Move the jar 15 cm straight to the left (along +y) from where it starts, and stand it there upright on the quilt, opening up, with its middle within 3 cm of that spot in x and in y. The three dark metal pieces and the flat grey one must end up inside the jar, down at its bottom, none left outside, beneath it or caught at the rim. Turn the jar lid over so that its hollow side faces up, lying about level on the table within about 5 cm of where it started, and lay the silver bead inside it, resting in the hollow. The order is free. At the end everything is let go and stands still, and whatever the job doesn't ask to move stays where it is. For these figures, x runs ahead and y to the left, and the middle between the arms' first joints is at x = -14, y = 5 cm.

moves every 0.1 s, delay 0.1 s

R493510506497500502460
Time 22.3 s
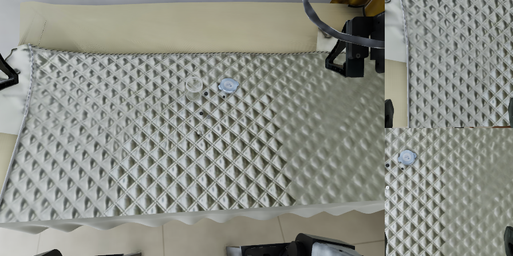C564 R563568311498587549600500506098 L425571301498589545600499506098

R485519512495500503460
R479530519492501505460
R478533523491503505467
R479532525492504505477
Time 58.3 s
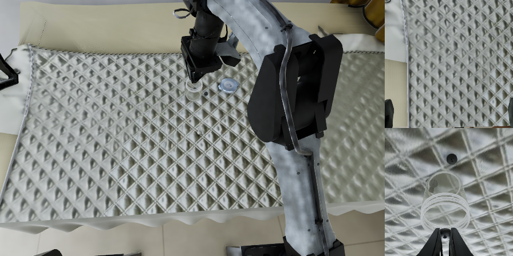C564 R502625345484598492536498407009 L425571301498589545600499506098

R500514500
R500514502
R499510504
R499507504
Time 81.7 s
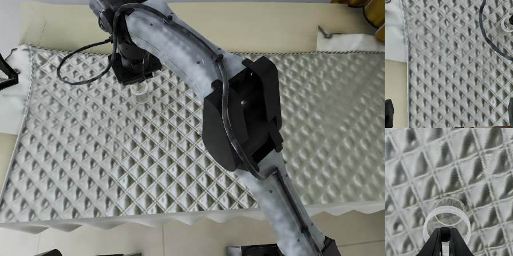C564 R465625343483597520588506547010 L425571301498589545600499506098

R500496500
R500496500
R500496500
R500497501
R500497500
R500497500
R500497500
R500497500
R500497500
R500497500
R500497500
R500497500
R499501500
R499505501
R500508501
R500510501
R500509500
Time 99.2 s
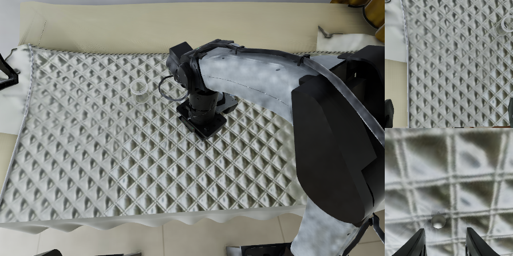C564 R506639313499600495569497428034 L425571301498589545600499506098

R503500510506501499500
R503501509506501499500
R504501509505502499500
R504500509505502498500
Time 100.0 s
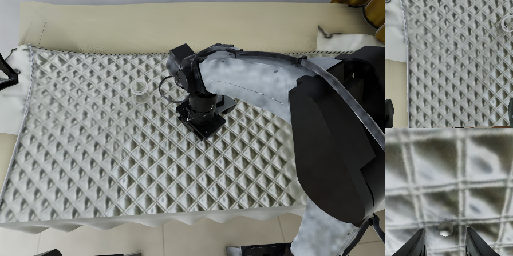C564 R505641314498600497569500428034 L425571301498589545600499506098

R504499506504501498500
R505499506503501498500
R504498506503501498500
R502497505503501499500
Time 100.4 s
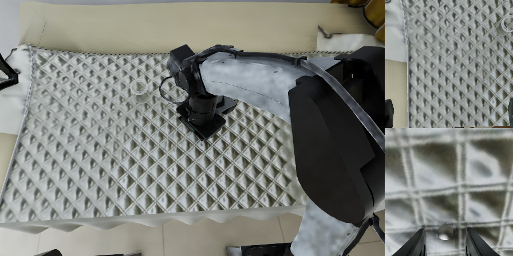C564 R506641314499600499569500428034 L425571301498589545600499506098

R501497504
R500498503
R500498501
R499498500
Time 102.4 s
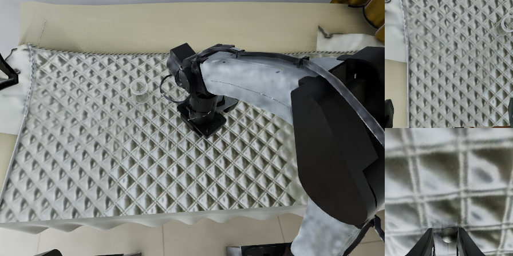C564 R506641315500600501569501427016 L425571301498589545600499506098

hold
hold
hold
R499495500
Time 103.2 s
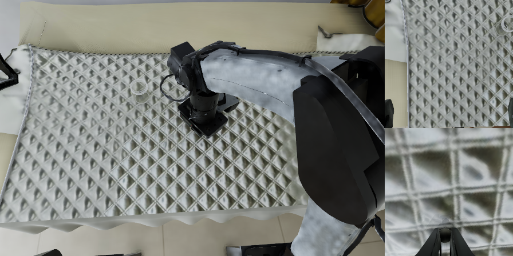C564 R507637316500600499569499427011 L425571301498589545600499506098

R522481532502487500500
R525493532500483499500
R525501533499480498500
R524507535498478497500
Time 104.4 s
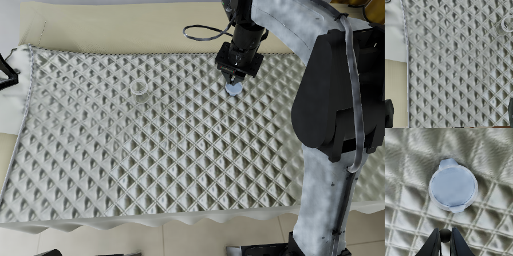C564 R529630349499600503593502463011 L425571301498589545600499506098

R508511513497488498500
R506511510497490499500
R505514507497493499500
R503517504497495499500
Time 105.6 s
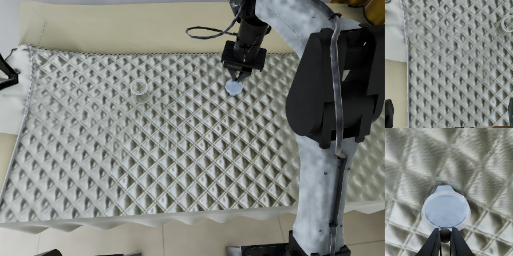C564 R532632352499600501597501474011 L425571301498589545600499506098

R501515503
R501514502
R501510501
R501505501
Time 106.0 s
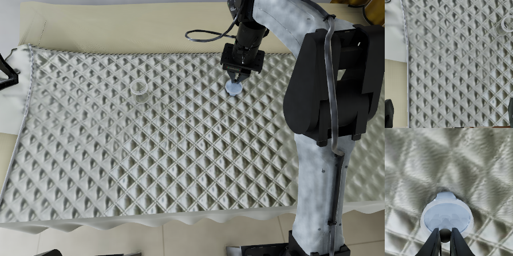C564 R532635353500600500597500475011 L425571301498589545600499506098

hold
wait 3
R499504498
R499508498
R499510498
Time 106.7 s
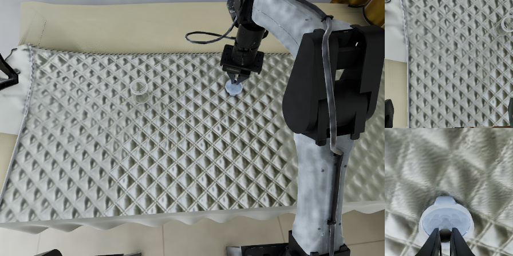C564 R532636353500600500597500475011 L425571301498589545600499506098

R498508500
R498505502
R498505502
R498503501
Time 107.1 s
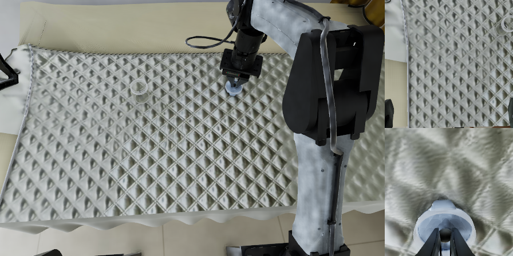C564 R532639353500600500597500475011 L425571301498589545600499506098

R498503500
R498502499500500500508
R498501499500500500508
R498501499500500500505
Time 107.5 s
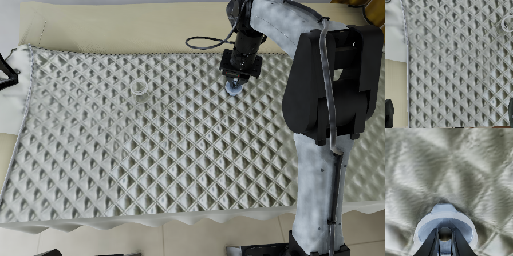C564 R532640353500600500597500475018 L425571301498589545600499506098

hold
hold
hold
R500493500
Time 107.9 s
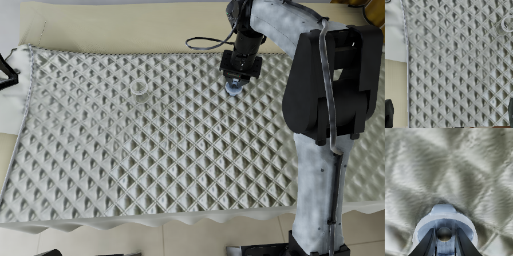C564 R532640353500600500597500475018 L425571301498589545600499506098

R500487500
R500476500
R500464501
R500456497501500500522
R502453491500500500522
R504453477499500500512
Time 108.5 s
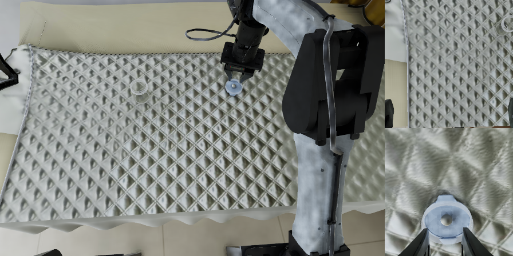C564 R532633353500600499597500475039 L425571301498589545600499506098

R506448470
R504453475
R503463485503500501500
R501477493
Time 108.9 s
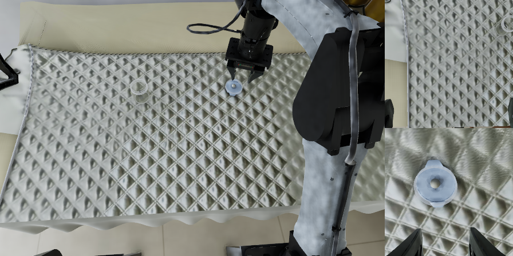C564 R533622347500600499597500475040 L425571301498589545600499506098

R501488495
R500489496
R500489496
R500489497
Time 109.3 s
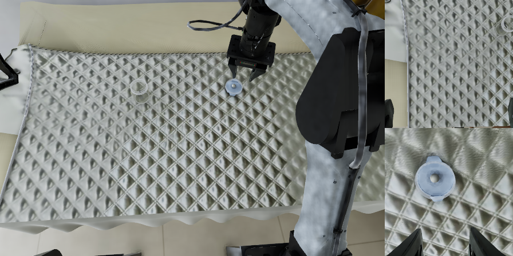C564 R534622346501600499597499475040 L425571301498589545600499506098

R499489498
R499490499
R499493500
R500497501
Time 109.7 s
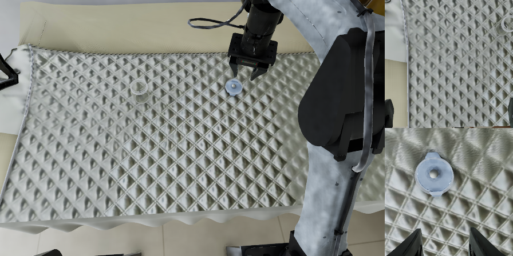C564 R534619346500600500597500475040 L425571301498589545600499506098

hold
R499502501
R499502501
R499502501
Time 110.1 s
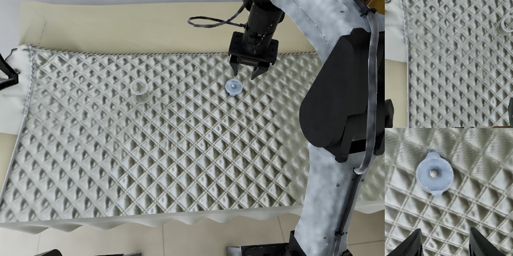C564 R534619345500600500597500475040 L425571301498589545600499506098

R499502501
R499502501
R499502501
hold
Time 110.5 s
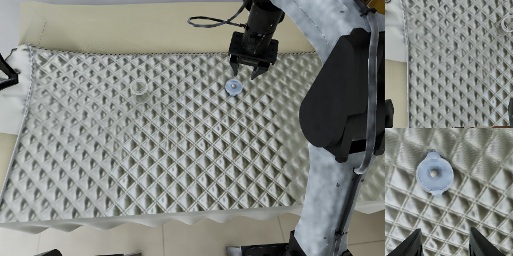C564 R534619345500600500597500475040 L425571301498589545600499506098

hold
hold
hold
hold
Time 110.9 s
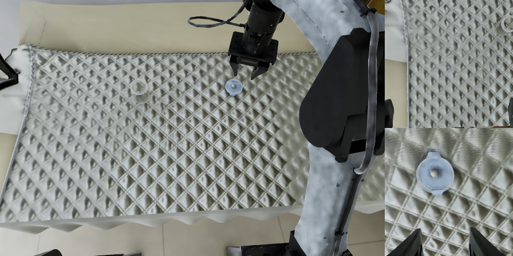C564 R534619345500600500597500475040 L425571301498589545600499506098

done
